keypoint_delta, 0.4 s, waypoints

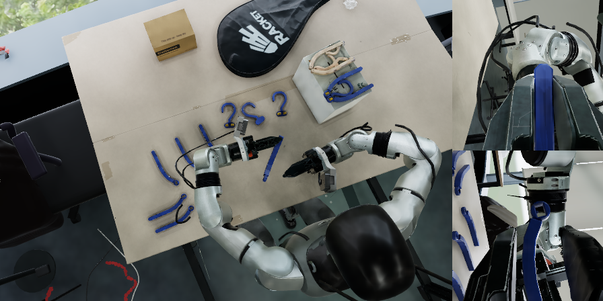R 162 804 84, -90 -4 -43, 1 -100 8, 25. L 137 801 174, 96 -4 27, 0 -99 -17, 10. Camera 942, 0 98 18, 100 0 0

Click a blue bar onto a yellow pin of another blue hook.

R501500499499502501499493503 L516504505500490491503471489
